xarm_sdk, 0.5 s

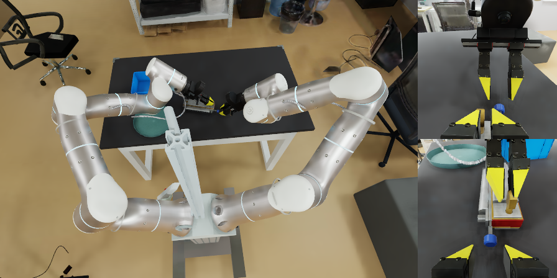R 555 -158 33, 18 68 -71, 97 -26 -1, 30. L 598 -93 67, -21 -78 -60, -97 26 0, 9. Camera -173 -29 1036, 48 -3 -88, -9 -100 -2
right.set_servo_cartesian([554.8, -157.8, 32.7, -179.5, -44.7, 74.6])
right.set_gripper_position(305)
left.set_servo_cartesian([597.7, -92.8, 67.1, -179.8, -53.5, -105.1])
left.set_gripper_position(90)

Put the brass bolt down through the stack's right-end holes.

right.set_servo_cartesian([554.9, -158.0, 32.9, -179.4, -44.7, 74.6])
right.set_gripper_position(304)
left.set_servo_cartesian([596.9, -92.9, 62.4, -179.7, -53.4, -105.2])
left.set_gripper_position(0)
